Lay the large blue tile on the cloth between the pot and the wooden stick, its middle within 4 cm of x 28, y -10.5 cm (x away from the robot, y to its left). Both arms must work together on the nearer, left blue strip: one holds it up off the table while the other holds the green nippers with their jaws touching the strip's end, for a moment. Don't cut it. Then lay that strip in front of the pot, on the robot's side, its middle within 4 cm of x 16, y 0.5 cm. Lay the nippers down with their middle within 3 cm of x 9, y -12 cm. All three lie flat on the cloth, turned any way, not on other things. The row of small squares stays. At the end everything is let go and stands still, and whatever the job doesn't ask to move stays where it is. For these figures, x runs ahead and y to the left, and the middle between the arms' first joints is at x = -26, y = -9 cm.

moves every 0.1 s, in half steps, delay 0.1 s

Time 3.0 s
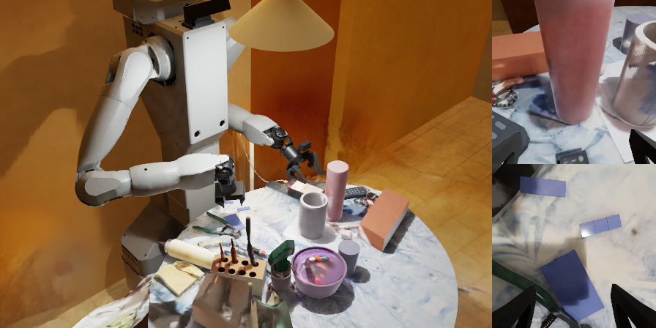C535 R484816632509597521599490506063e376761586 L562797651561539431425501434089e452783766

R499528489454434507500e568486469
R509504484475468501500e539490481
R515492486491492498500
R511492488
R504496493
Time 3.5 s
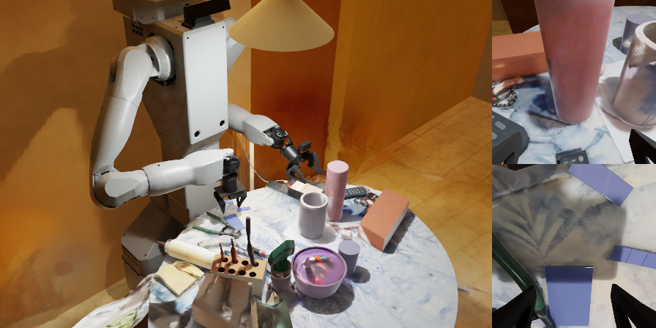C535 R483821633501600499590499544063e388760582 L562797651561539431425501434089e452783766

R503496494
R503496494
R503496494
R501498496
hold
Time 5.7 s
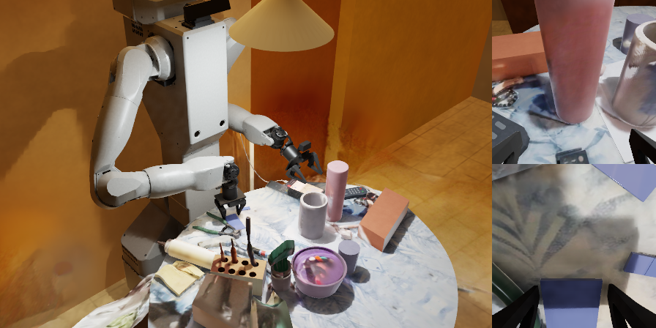C535 R483829631502600498590499544058e388758580 L562797651561539431425501434089e452783766

hold
R499502504
R499504501
R499506501
R499504501500500500460
R500504500500500500460
R501504501501500499460
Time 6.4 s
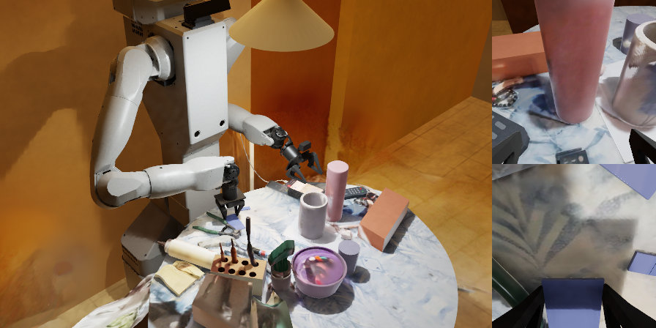C535 R483829630501600498590500544049e389758580 L562797651561539431425501434089e452783766

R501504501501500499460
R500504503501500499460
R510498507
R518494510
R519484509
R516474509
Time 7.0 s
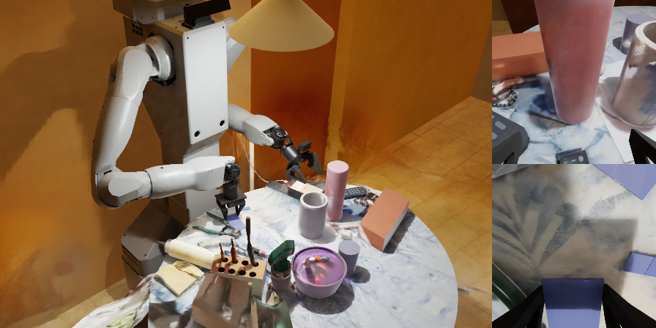C535 R484829631501600498590500544049e390758579 L562797651561539431425501434089e452783766

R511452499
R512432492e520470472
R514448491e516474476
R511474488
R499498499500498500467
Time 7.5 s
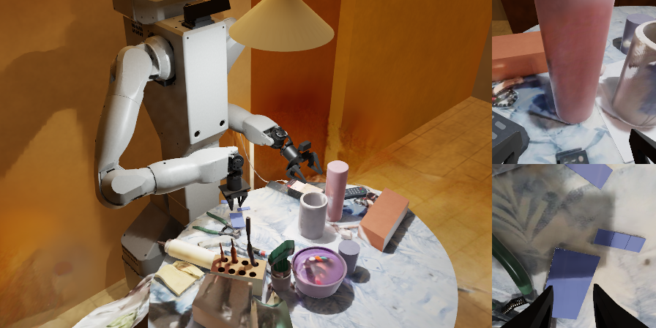C535 R488818631503600499590498544023e394755577 L562797651561539431425501434089e452783766

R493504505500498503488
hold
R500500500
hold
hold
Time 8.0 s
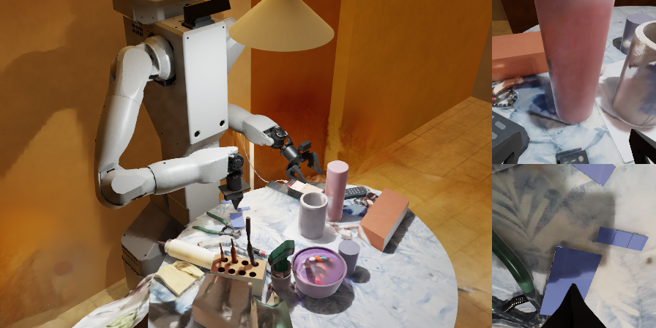C535 R487819631502600498590499544000e394755577 L562797651561539431425501434089e452783766

hold
R501502496496512502540
R504504490490522505540
R505508491489526506540
R511506497489526506531e540498498
R510506495490528508518e542492492
R514502488489526506507
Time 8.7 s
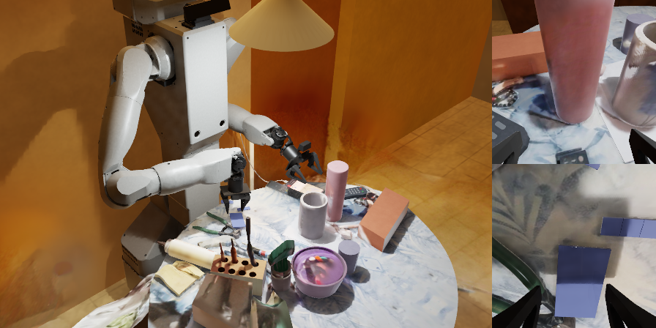C535 R486821629494599490597508525057e398756577 L562797651561539431425501434089e452783766

R516502488493516502500
R505510497
R500512500e509486490
R499512499e509484487
R500510494
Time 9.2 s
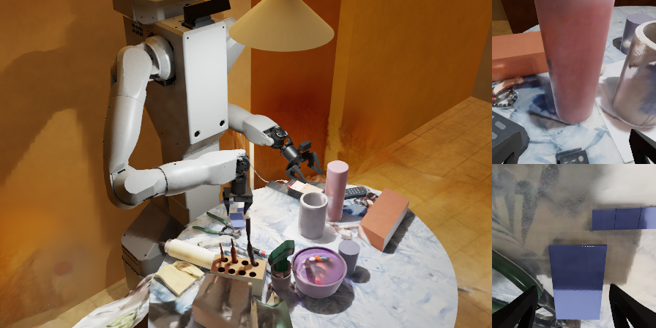C535 R487824628490599488598511515061e402756577 L562797651561539431425501434089e452783766

R508504491
R504510496
R500514497
R500512497
R499512499
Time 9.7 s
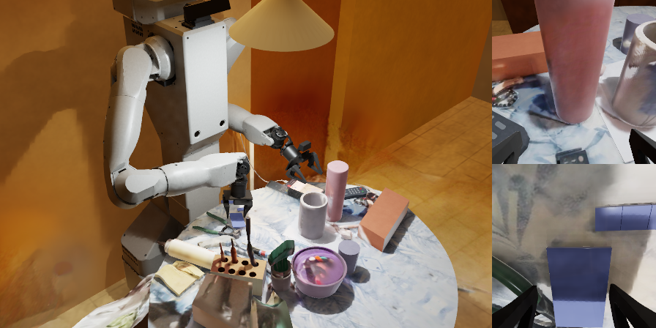C535 R487826627491599487598511514061e403755576 L562797651561539431425501434089e452783766

R500514500
R499512499
R497512500
R499514501
R499514501
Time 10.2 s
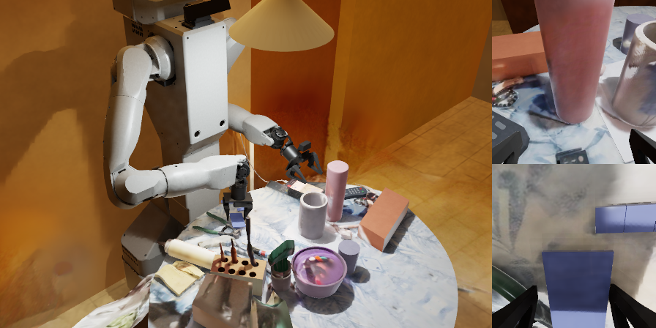C535 R487828626491599487598511514061e403755576 L562797651561539431425501434089e452783766

R500500500
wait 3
R503502500
R504502501
R504500501500500500460
R504500501500500500460
R501500501500500500460
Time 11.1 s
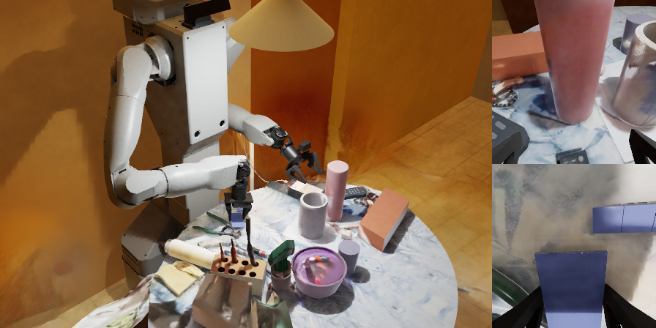C535 R488828626491599487598511514049e403756577 L562797651561539431425501434089e452783766

R503500500500500500460
R501500501500500500460
R501490501
R500480500
R504458496
R508438494
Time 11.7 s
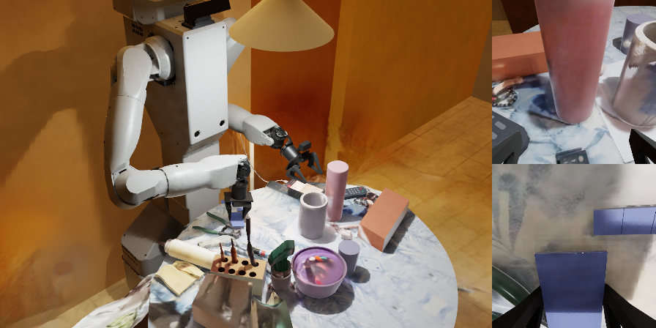C535 R488827627490599487598512515049e403755576 L562797651561539431425501434089e452783766

R511454491
R507480493
hold
R495502503
hold
